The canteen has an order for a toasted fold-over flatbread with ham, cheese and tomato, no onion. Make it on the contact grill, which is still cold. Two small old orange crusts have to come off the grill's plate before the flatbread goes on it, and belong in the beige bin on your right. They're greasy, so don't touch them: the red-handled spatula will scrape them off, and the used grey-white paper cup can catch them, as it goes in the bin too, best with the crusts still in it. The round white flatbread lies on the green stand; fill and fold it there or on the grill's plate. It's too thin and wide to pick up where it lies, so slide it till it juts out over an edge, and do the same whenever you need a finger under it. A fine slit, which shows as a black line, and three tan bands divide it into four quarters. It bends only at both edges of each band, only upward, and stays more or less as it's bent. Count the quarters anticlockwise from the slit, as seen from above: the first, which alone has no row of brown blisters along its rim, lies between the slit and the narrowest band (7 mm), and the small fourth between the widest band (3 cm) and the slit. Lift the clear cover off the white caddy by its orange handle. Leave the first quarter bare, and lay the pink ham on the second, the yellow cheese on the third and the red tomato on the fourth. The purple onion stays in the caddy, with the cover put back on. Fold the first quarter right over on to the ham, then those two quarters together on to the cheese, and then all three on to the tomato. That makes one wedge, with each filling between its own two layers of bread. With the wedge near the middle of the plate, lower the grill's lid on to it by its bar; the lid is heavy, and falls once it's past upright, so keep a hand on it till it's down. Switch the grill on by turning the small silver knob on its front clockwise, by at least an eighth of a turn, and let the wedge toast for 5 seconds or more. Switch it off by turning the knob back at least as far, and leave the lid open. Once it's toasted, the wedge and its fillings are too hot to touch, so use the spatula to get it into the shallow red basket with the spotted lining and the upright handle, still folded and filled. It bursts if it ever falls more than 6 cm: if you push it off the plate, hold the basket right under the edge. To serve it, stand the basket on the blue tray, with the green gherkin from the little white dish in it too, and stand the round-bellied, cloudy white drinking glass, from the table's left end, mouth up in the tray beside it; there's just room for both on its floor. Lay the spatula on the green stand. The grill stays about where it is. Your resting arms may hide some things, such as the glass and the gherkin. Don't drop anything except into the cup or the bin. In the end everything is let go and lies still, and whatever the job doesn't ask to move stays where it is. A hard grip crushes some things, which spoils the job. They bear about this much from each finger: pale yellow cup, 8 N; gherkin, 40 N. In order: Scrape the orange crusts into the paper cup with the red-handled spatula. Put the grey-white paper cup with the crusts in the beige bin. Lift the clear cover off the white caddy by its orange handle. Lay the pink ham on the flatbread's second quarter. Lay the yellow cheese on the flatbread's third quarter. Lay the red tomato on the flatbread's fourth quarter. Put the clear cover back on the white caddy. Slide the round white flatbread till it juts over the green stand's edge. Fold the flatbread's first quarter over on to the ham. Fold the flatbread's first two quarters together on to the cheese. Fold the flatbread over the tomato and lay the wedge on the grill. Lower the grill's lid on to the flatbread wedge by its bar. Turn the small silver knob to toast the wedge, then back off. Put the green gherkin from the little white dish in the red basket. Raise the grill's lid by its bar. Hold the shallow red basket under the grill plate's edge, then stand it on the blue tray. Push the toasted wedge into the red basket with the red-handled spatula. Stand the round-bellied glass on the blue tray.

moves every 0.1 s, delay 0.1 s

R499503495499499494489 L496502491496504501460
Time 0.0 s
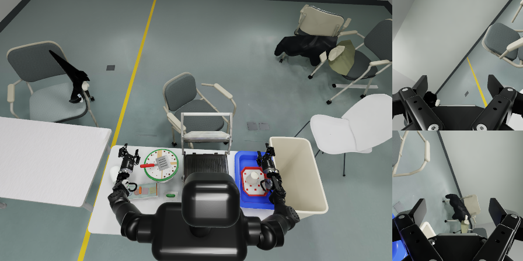C557 R615797417497511599534407511088e610760299 L407808424505502600440420505088e414765318

R498507489497497489489 L493504482493507503460
R498510484496496485493 L489503475490510505470
R499511482495495482500 L493502473489513505489
R498512481496495482500 L499496476489513506500
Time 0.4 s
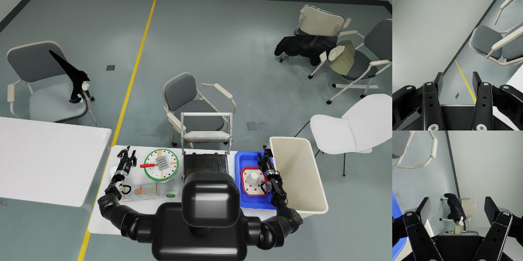C557 R613801412494517598513402518078e613759296 L406810416520515597446419524046e404759312

R500512482496495482500 L508493479489513506500
R499513482496495482500 L514489481490514506500
R500512483496495481500 L514488480490513506500
R500513482496495482500 L510488476489512506500
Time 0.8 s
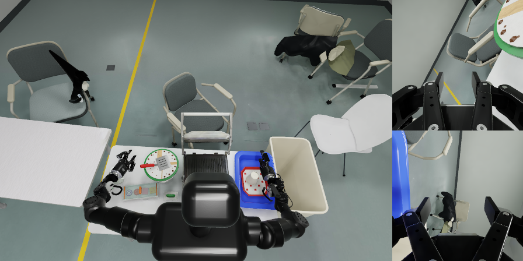C557 R612806405493525597485404524078e617756291 L412807407537531588460421545045e394747306

R500512482497495482500 L505489472487511507500
R500512482497495482500 L497493468487509507500
R500511482498495482500 L493495465487509507500
R501507489499497489500 L494498476492506505500
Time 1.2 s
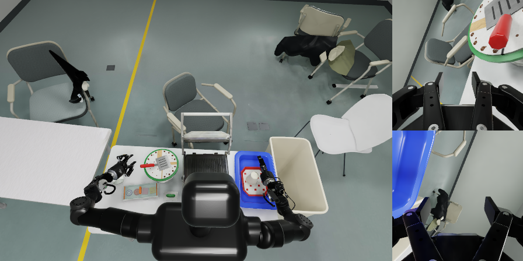C557 R611810398493531595458413525078e620754288 L413805394545551573475428565045e388734302

R500508487498496489500 L501497480493507505500
R499509482498495484500 L510500473490510506500
R499510479498495483500 L519496479491512507500
R497509480498494484500 L528494486493513506500
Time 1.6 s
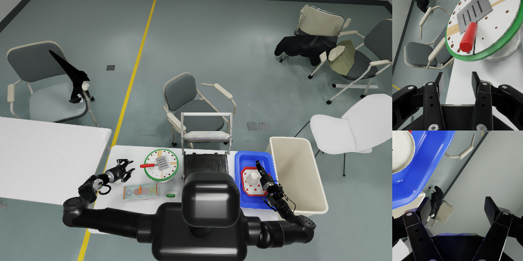C557 R610813392494535594440424524078e622752286 L417804384549563560490435576045e387727299

R499506486499496489500 L523494494496510503500
R499506485499496488500 L520495498498508503500
R497509480499494484500 L524495498498508504500
R497511478499493482500 L518495499499505502500
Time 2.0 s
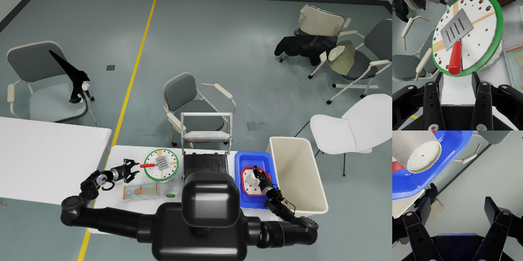C557 R608816385493538592424438520078e623749284 L426803382553569550504439579045e387724300

R497512478499494482500 L506497501
R497513481499494483500
R497515482499494483500
R498517485500494482500e494511491
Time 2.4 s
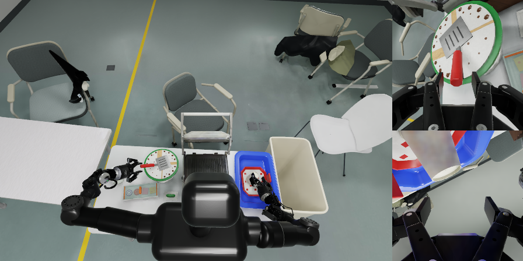C557 R607821377495541591409461513078e624749282 L428802382553569549505439579045e387724300

R498518488501495483500e491515490
R500515491500499491500
R499512495500499492500
R500511496500498490500
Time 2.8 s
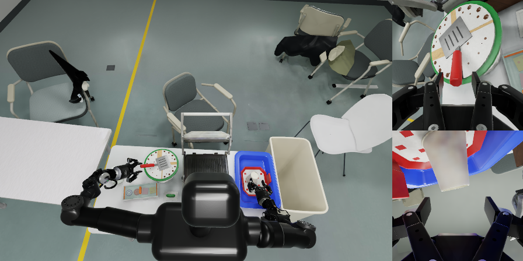C557 R606827373498541591402480507078e621753280 L428802382553569549506439579045e387724300

R498511497500498491500e491512493
R499508498500498493500e491512490
R500509495499500497500
R501506497500500497500
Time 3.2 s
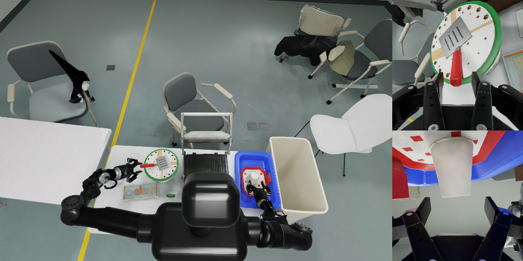C557 R605830372500542591401490504078e619756279 L428802382553569549506439579045e387724300

R501505499500500496500
R500506499500499496500
R499506500500499496500e492509493
R500505499500499496500e491510491
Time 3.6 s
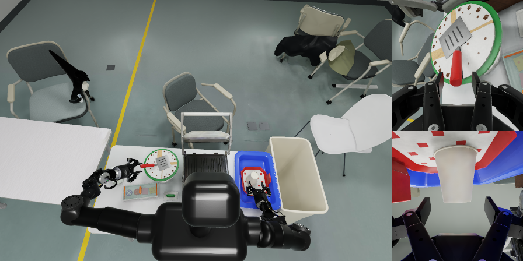C557 R606832373501541591400497503078e617758279 L428802382553569549506439579045e387724300

R500507496500500498500
R500504498
hold
hold
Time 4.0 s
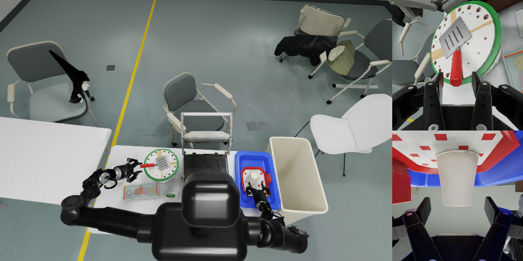C557 R606834372502541591400499503078e615760278 L428802382553569549506439579045e387725301

hold
R499504509 L504506504
R499508519 L509512508
R499505516 L507508506
R499504514 L506507505
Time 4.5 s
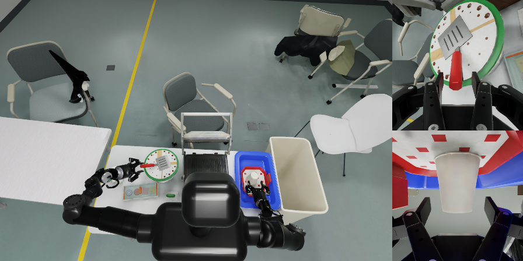C557 R606836376502541591400499503078e613762280 L431805384553569549506439579045e387727302

R500506514 L505509507
R499505515e488509507 L507509506
R499503510e490508502 L505505504
R499503507 L503505504
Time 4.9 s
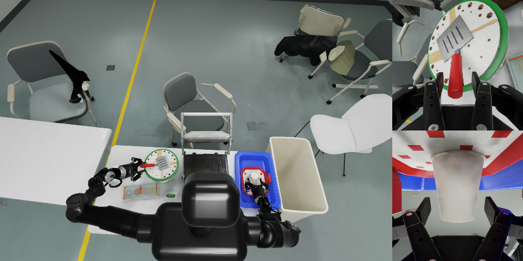C557 R606838381502541591400499503078e609765284 L433807385553569549506439579045e388730304

R499503507 L502505504
R499502508 L503505504500500499500
R499502507 L502504503
R500502507 L503504502
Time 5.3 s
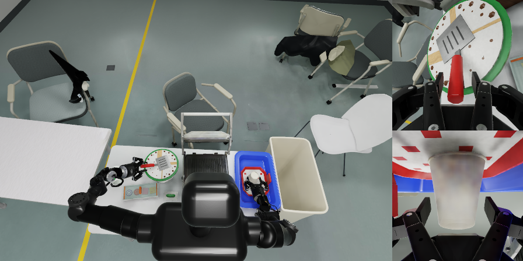C557 R606839383502541591400499503078e607766286 L434809387554569549506439579045e389732306

R500501507 L503504503
R499501507 L502504503
R499501505 L501503502
R499499503500500500489 L500502501500500500460
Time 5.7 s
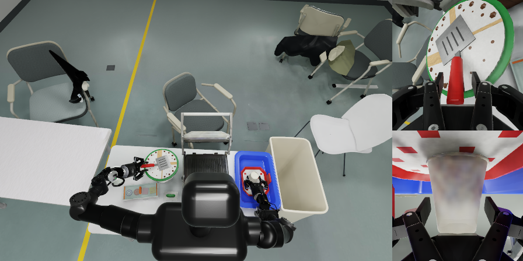C557 R606840385502541591400499503078e606767287 L435810388554569549506439579045e389733307

R500499502500500500489 L499501501500500500460
R501499501500500499493e497502497 L499501500499500500469
Re497502497 L499501500499500500480
R499501499 L499501500500500500480
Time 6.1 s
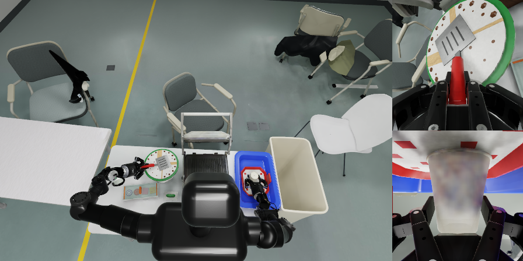C557 R606840386502541591400499503067e605767287 L435810388554569548506440579021e390733307

L500501500500500500480
hold
hold
hold
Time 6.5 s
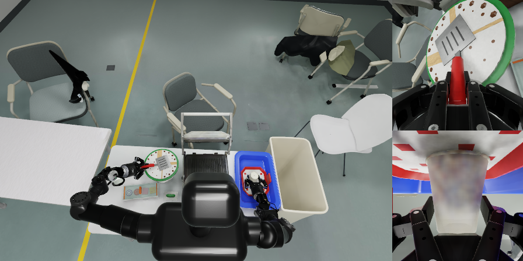C557 R606840386502541591400499503067e605768287 L435810388554569548506440579021e390733307

hold
hold
R500501499500500501493
R500501499500500501493
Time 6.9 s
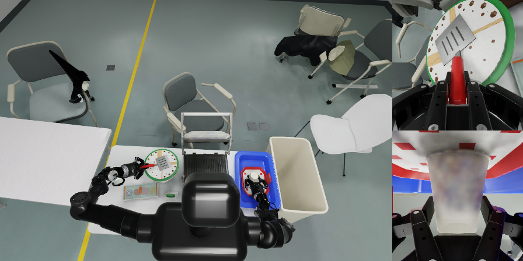C557 R606840386502541591400499502065e605768287 L435810388554569548506440579021e390733307

R501500500500501500495
hold
hold
hold
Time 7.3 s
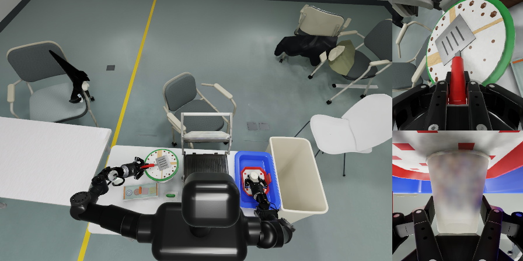C557 R606840386502541591400499503063e607767286 L435810388554569548506440579021e389732307

R500500500500500500507
R500500500
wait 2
R503482499 L502482499
R505464499500500501500 L504464499
R507468499501501505500 L518468501500504501490
R503482498501502509500 L529486500499507502490
R499490498500502511500 L539493498498509501490
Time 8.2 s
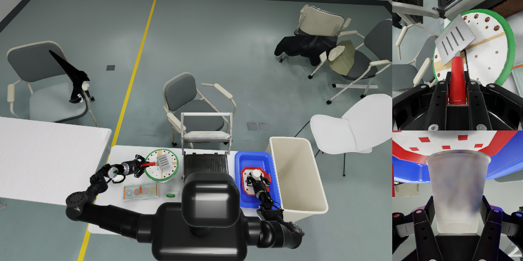C557 R606829385500541591401490505063e612763281 L441802387554571544510442581021e389729307

R500492499500502507500 L529494500499507500490
R500494499499502507500 L529494500500506500490
R499495499499502510500 L533496499499506501490e505498515
R498494499499502510500 L541494498500507500490e507498518
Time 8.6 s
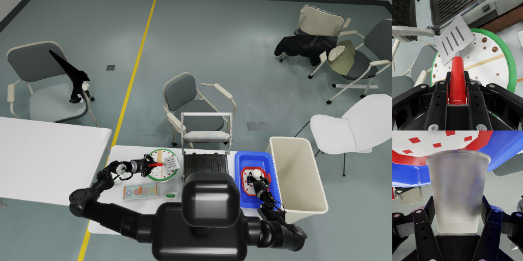C557 R605827385497541591403477508063e613762279 L453803384556574536519446582021e391730311

R499496499499502507500 L529489504502505500490
R498495499499502507500 L529491503502505500490
R498496498499502510500 L533495500501505501490
R497495499499502511500 L541494498501506501490
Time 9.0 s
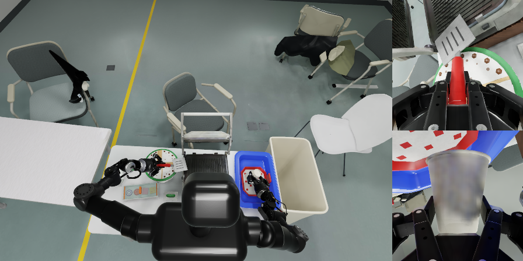C557 R604825384495542591408464511063e614761278 L465800385557574534524445580021e393731317

R499497499499502507500 L530495498501504501490e508497516
R498496499499502507500 L530494498502505500490e509494517
R498497499498502509500 L534489503503505500490
R497496499498502510500 L541489502503505500490
